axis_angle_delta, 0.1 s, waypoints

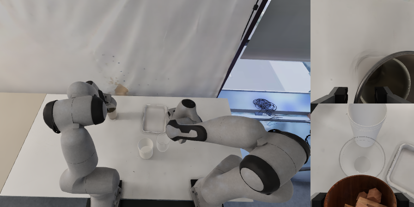R 295 -99 202, -9 19 -98, 92 40 0, 72. L 519 363 105, 0 -16 -99, 1 -99 16, 30. Camera -158 23 1181, 56 -2 -83, -1 -100 1

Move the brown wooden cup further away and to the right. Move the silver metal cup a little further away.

right position: -1.0 2.1 -0.2; rotation: -0.92 -0.38 -0.09 29.6; gripper: 6.6
left position: -0.4 1.3 6.4; rotation: 0.57 0.82 -0.07 0.3; gripper: 3.0
